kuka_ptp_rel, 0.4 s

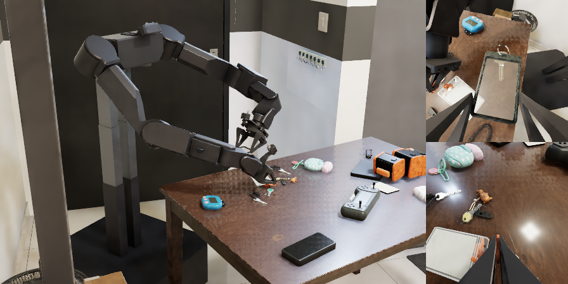R joints -48 -2 33 -32 -14 34 23, 616 49 33, 45 63 -64, 81 -58 0, 4. L joints 59 -33 -69 63 40 -70 -18, 459 106 112, -12 -70 -71, -99 17 1, 70. Camera 1364 -1482 802, -52 78 -34, 83 55 0

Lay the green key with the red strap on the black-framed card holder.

R: PTP_REL {A1 0.76, A2 0.73, A3 -0.56, A4 -3.49, A5 -1.22, A6 -0.39, A7 3.31}
R: GRIP(0.0)
L: GRIP(56.2)
